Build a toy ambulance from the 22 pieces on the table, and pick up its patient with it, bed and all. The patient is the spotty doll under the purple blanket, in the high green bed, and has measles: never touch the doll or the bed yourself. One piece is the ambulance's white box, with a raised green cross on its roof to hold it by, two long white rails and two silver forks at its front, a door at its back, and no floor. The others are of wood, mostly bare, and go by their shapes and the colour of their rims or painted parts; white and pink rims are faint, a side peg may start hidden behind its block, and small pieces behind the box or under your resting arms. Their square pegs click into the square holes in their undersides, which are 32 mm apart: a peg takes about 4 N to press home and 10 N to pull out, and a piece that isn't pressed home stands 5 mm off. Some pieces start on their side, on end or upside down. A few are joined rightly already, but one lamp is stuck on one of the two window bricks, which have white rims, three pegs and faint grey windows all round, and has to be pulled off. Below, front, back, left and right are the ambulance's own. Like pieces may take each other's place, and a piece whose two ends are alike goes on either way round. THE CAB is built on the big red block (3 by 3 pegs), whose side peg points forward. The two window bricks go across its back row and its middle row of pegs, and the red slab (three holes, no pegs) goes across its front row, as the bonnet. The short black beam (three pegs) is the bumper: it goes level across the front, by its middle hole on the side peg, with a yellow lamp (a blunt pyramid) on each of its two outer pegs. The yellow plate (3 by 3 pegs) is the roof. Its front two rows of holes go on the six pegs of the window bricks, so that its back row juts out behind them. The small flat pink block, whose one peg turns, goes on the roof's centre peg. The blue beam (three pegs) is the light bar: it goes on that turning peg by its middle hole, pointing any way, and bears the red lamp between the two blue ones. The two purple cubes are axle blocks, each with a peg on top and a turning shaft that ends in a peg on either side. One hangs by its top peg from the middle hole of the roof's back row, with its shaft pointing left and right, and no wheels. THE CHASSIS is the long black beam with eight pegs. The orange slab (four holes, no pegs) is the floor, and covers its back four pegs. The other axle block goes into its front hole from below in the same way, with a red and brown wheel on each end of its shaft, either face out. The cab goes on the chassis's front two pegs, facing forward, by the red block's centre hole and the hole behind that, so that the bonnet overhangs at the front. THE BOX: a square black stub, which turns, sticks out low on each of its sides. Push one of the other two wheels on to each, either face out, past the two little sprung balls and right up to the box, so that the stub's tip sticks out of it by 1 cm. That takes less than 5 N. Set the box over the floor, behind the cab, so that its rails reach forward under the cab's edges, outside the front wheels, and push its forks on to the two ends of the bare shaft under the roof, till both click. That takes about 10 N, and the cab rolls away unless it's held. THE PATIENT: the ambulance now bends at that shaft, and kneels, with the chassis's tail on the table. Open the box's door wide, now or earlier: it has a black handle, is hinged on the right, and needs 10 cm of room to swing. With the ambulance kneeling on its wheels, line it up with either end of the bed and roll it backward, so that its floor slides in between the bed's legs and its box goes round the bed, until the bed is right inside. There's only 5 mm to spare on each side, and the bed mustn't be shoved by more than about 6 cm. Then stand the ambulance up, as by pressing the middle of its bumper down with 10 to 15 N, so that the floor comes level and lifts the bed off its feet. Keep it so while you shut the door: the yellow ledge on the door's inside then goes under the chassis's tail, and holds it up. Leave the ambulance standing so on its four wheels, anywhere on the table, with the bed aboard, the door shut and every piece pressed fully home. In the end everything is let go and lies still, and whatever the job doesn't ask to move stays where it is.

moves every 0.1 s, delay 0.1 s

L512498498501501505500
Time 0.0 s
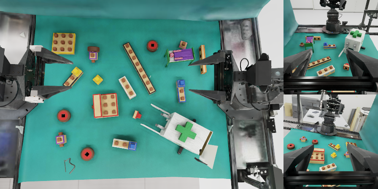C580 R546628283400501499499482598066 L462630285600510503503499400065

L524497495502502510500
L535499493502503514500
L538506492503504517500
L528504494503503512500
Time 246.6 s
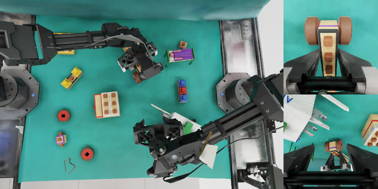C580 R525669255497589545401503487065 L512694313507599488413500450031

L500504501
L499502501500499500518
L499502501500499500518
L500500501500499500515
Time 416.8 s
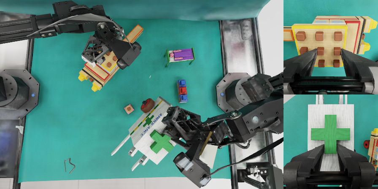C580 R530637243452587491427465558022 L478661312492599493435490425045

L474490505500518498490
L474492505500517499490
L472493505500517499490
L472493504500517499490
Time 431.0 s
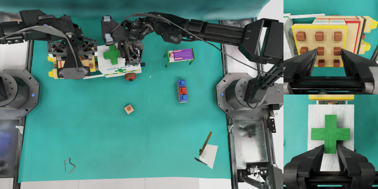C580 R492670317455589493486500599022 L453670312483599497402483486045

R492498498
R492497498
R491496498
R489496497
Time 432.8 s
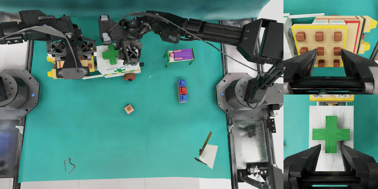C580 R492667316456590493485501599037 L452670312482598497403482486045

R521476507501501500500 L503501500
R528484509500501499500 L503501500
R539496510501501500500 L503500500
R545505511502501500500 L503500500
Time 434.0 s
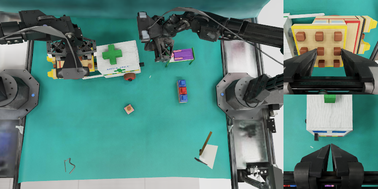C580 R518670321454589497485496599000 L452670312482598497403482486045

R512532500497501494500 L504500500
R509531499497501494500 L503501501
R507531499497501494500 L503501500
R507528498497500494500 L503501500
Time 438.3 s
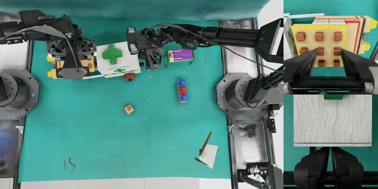C580 R511686319459591498486496599000 L452670312482598497403482486045

R485494501 L503501500
R482493500 L503500500
R481492499501500503500 L503501500
R480492497501499503500 L503500500
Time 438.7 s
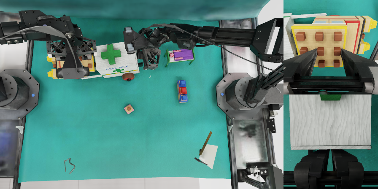C580 R510686319461592498486497599000 L452670312482598497403482486045

R481491499501500503500 L503501500
R480491497501499504500 L504501500
R478491497501499504500 L504500501
R476490496501499504500 L504500500
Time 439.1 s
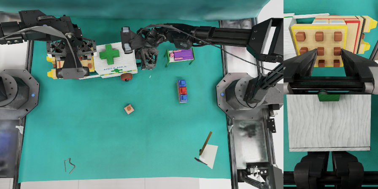C580 R508687320462592497487498599000 L452670312481598497403481486045

R500500500500500500500 L504501500
R500500500 L506500501
L507500501
R497497500 L507501501
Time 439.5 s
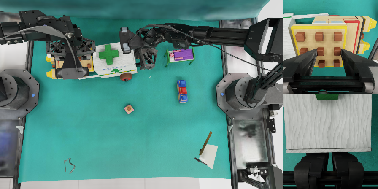C580 R508688320463593497487498599000 L451670312481598497403481486045

R497496500 L507500501
R501496500 L503498501
R506495500500500501500 L500496502500499498490
R505494501 L500498501
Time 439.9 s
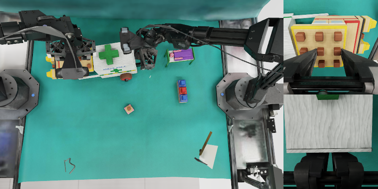C580 R509688319463593497487498599000 L451670312481598497403481486045

R504494502 L501501500500500500490
R503493502
R503494503
R506480504502500503500
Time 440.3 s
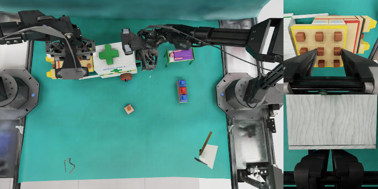C580 R510688319463593496487499599000 L451670312481598497403481486045

R510469504503501505500
R506459498503499503500
R501460493501499499500
R498465491500498497500
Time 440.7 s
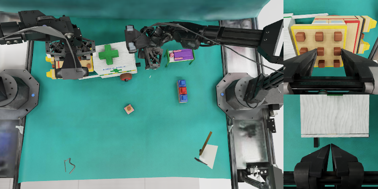C580 R512680318461592497486497599000 L451670312481598497403481486045

R498471487500498491528
R500477487501499487528
R500483490501500489520
R501494493502500490500
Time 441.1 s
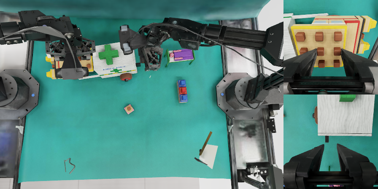C580 R513672313472596496484500599026 L451670312481598497403481486045

R501500495503501490500
R500501498502501492500
R498502499502501496500
R499503502
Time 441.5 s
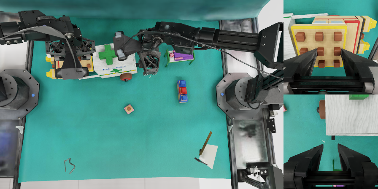C580 R514673310484599498485500599028 L451670312481598497403481486045

R499505503501501499500
R499505502
R499503503
R497498502
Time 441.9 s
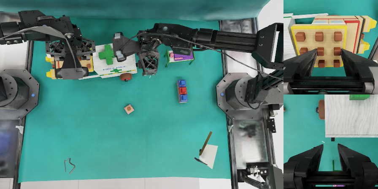C580 R513674310484599498485499599028 L451670312481598497403481486045

R497498502
R497497503
R497496503
R497496503
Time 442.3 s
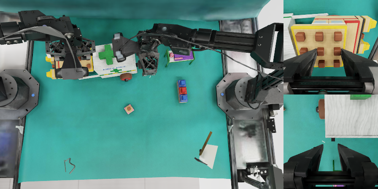C580 R513675310485599498485500599028 L451670312481598497403481486045

R497496503
R497496503
R497498502
hold
hold
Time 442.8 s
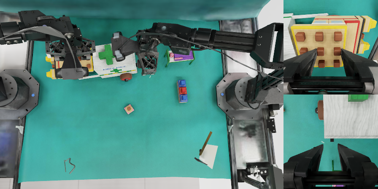C580 R513674311485599499485499599028 L451670312481598497403481486045

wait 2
R500510502500500501500
R499520502499500502500
R500526501
R502526499
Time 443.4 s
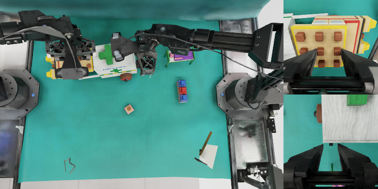C580 R511677311482598499486499599028 L451670312481598497403481486045

R504522500
R504519500
R504516499
R504514499
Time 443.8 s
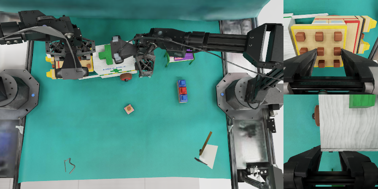C580 R510682311482598499486499599028 L451670312481598497403481486045

R503511499
R503509498
R503507497
R504507497
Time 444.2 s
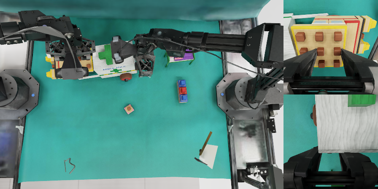C580 R510683311482598499487499599028 L451670312481598497403481486045

R503507497
R504507497
R504507497
R503506497
R503506496499499499472
R503507497499499499472
R503507496499498499485
R503506497500499499493 L502500500
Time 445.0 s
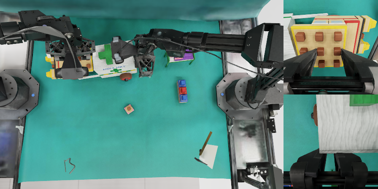C580 R510684311482598498486499599008 L451670312481598497403480486045

R502505497500499499493
R502505497500499499493 L502500500
R504501500500496500493
R506497501500494501493
R511497503500486501493 L502500501
R516498505499481500493
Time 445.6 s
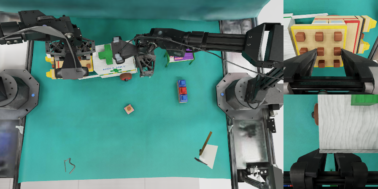C580 R511683312482598497482500598008 L451670312481598497403480486045

R517498507499478499493
R517498508499478499493
R515499509499478499493
R512499511499477500493 L502501500
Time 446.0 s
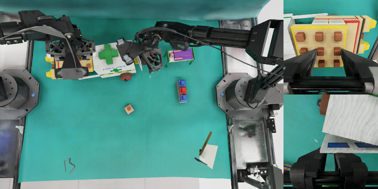C580 R516683314484598490455502589008 L451670312481598497403480486045

R512500512499477500493
R512500513499477499493
R510500513499477499493 L502500500
R510501514499478499493
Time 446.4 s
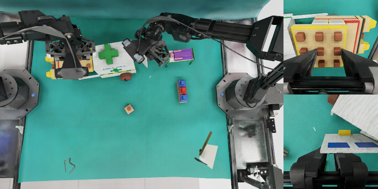C580 R521682318488598484432503573008 L451670312481598497403480486045

R509500516499478499493
R508501516499478499493
R507501517499478499493
R507501517499478499493
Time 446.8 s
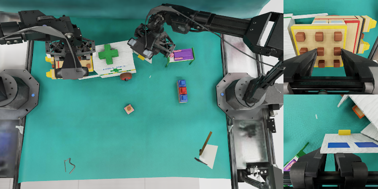C580 R524682323493598480415505553008 L451670312481598497403480486045

R505500517499478499493 L502500501
R504501517499477499493
R503501517500477499493
R502501518500478500493
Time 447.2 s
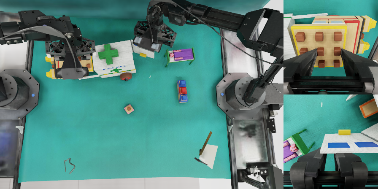C580 R525682329500597476404506528008 L451670312481598497403480486045

R501501518500478499493
R500501519500477499493 L502500500
R499501519500477499493
R498501519500477499493 L502500501
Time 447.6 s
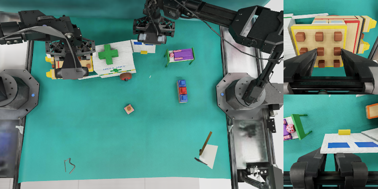C580 R525682334506597475400507501008 L451670312481598497403480486045

R497501519500478499493 L502500501
R496501519500478499493
R498501514501485499493 L502500500
R496501511501486499493
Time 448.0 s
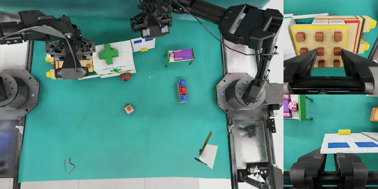C580 R524682339513596475403507477008 L451670312481598497403480486045

R495500512501485499493
R495500511502485500493
R496500510502487500493 L502500501
R495500509502488500493 L502500501
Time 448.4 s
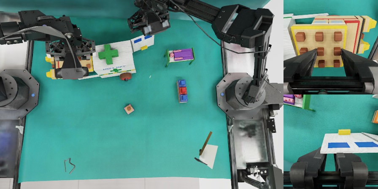C580 R523682342516596476407507463008 L451670312481598497403481486045

R498503505501492499493
R502504502501496498493
R502504500501497498493
R502504501502498498493
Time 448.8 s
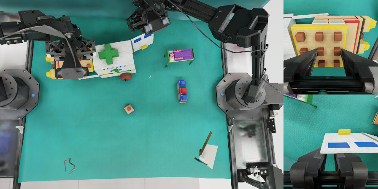C580 R522682343518596477410506458008 L451670312481598497403481486045

R502504500501498498493
R502503500501498498493
R502504500501498498493
R502503500502498498493
R502504500501498498493
R502504500501498498493
R502504500501498498493
R502504500501498498517
R502504500502498498517
R502502499501498499513
R502499498
R504498499
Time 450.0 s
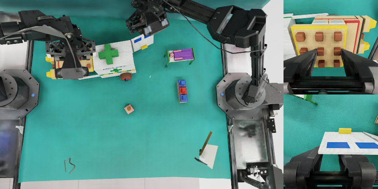C580 R522683344519596480411508456023 L451670312481598497403480486045

R503498499
R502498500
R502498500
R501498501
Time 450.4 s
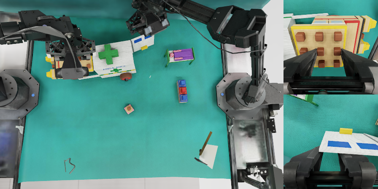C580 R523684343520596479411509455024 L451670312481598497403480486045

R497486504502500502500
R494474506503500504500
R494466508503501504500
R494462508503501504500
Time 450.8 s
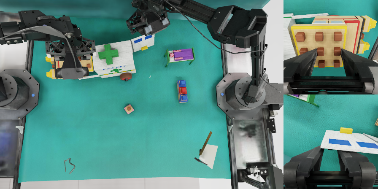C580 R522681343520596479411509455024 L451670312481598497403480486045

R494462508503501504500
R494460507503501504500
R494452507505501507500
R494446507507502510500
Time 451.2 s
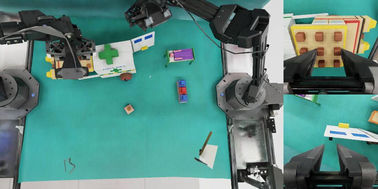C580 R521669344517597481411507455024 L451670312481598497403480486045

R496437506509502514476
R497433505510502515476
R502432503510502516489
R507435500510502515500
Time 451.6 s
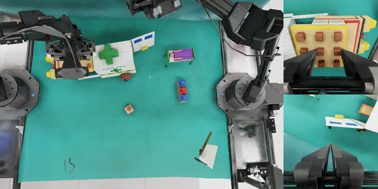C580 R520649345503599490411498455000 L451670312481598497403480486045

R520447498507502516500
R532461495503503516500
R538480494500504514500
R540493493498506513500
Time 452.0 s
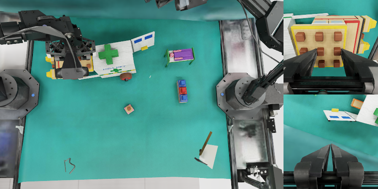C580 R530633343484599495411484457000 L451670312481598497403480486045

R527500494498504509500
R526502491498504509500
R528504487499505510500
R526503489500505509500
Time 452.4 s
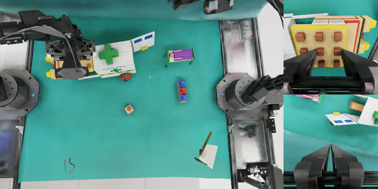C580 R540633339474596494412474461000 L451670312481598497403480486045

R527508488499506509500
R527514485499506509500
R524514486499507508500
R515525493496505502500
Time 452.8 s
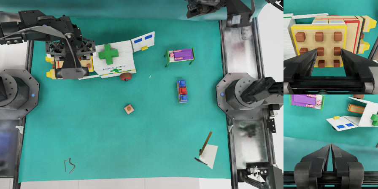C580 R552635333461592497414463466000 L451670312481598497403480486045

R507536497492503497500
R503541499490503494500
R502536501491503495500
R500532502492502495500
